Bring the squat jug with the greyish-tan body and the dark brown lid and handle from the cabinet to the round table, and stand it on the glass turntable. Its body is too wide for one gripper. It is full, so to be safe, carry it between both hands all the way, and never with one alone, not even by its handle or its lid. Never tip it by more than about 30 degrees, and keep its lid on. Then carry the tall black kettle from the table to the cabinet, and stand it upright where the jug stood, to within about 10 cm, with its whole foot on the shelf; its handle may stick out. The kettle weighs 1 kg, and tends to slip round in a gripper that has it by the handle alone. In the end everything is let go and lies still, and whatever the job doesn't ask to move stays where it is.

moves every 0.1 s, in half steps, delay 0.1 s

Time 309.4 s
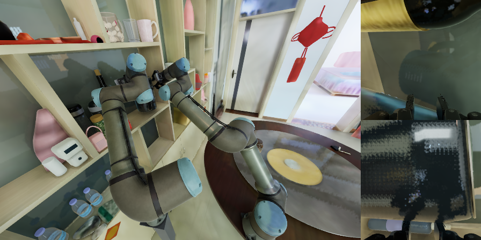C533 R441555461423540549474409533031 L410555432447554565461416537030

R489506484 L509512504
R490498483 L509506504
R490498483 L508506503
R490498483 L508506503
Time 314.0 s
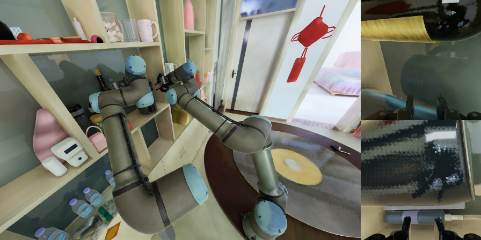C533 R450559456422540548474410534031 L411556425447554566461416538030

R520494487 L510492487
R517496490 L508492486
R516496492 L509492484
R518496489 L511490481
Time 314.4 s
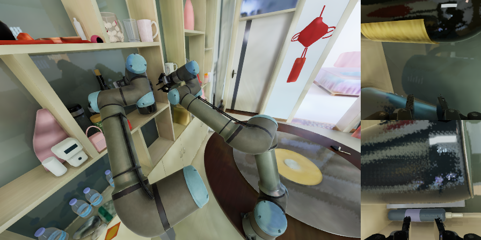C533 R453559454422540548474410534031 L413555423447554566461416538030

R514496491 L510490483
R513498492 L509490484
R511496496 L508492486
R512496494 L507494488
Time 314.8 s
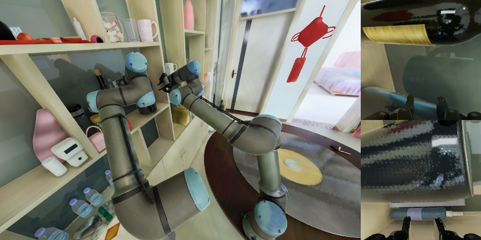C533 R455559453422540548474410534031 L414554420447554566461416538030

R510496497 L506494489
R508498496 L506494489
R507496498 L504494491
R507498498 L506494489
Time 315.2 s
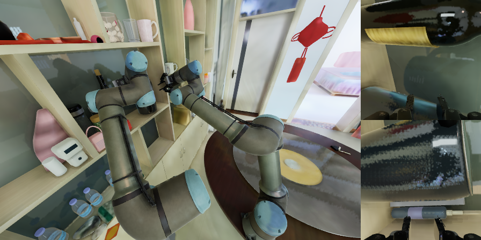C533 R457559452422540548474410534031 L415553418447554566461416538030

R507496498 L504494491
R507498498 L504496491
R507496498 L503496492
R507498498 L503496492
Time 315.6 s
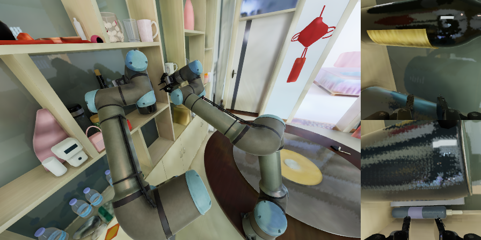C533 R457559451422540548474410534031 L416552417447554566461416538030

R507498498 L505496494
R504498498 L505496494
R504498498 L505496494
R504496498 L502496494
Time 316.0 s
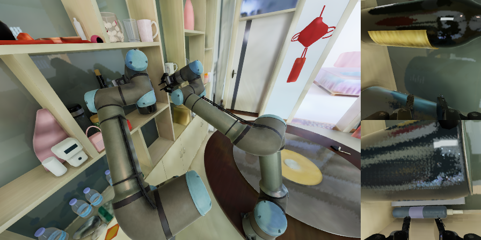C533 R458559451422540548474410534031 L416552416447554566461416538030

R504498498 L502496494
R503498500 L503496492
R504498498 L503496492
R504498498 L503496492
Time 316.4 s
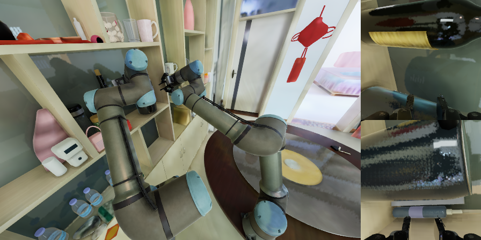C533 R458558451422540548474409534031 L416552415447554566461416538030

R504500498 L503496492
L505496494
L504498495
L502498497
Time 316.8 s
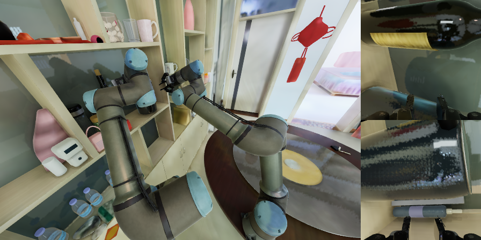C533 R459558451422540548474409534031 L417551415447554566461416538030

hold
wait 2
R506500495501502498529 L506500495500500500529
R513500490501502498529 L512500491500500500529
R512500491501500498527 L512500491500500500528
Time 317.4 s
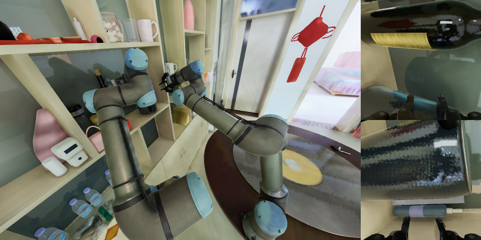C533 R459558450423540549474409534038 L418551414447554566461416537036

R509500492500500500540 L510500490500500500540
R509500492500500500531 L510502490500500500533
R510500490500500500527 L513502490500500500529
R508498489500500500515 L512502491500498500516
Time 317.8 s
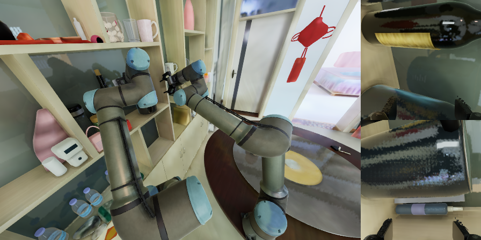C533 R462558449423540549474409534080 L420551412447554566461416537077

R506500492 L508500493
R506500495 L506500495
R505500494 L505500496
R505500494 L508500496
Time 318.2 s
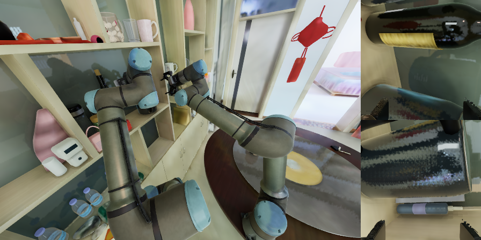C533 R463558447423540549474409534088 L421551411447554565461416537088

R505500494 L506500495
R505500494 L508498493
R505500494 L506500495
R504502495 L506500495
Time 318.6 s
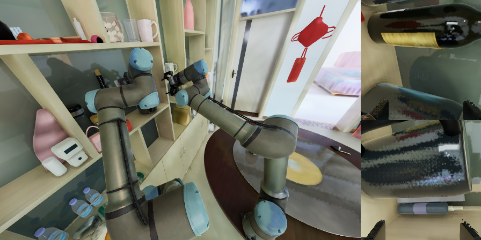C533 R464558446423540549474409534088 L422551410447554565460416537088

R502500497 L504498495
R502500497 L502500497
R502500497 L502500497
R504502495 L505500496
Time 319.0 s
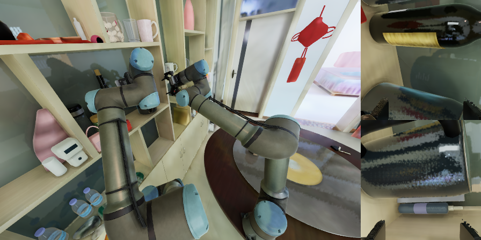C533 R465558446423540549474409533088 L423551409447554565461416537088

R505502496 L505500496
R505500496 L505500496
R504500498 L504500495
R502500497 L504500495
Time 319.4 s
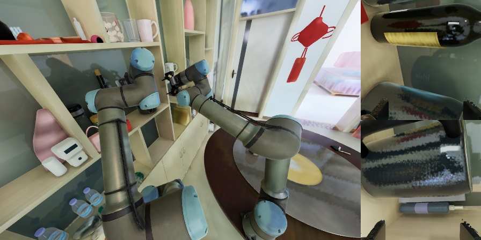C533 R466558445423540549474409534088 L424551409447554565461416537088

R504500495 L505500496
R504500495 L505500496
L504500498
hold
